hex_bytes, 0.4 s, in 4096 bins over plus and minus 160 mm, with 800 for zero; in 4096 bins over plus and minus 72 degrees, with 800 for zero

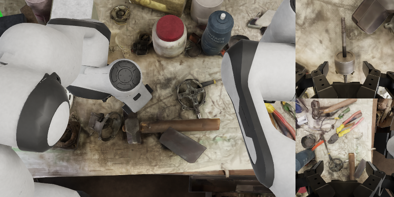R 261 936 332, 1 100 -2, -4 -2 -100, 85. L -88 1209 411, -12 96 27, -73 10 -68, 68. Camera 1244, 0 96 29, 100 0 0

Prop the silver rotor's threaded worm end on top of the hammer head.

8008008008008008000058037FE7EB7FE80480075E
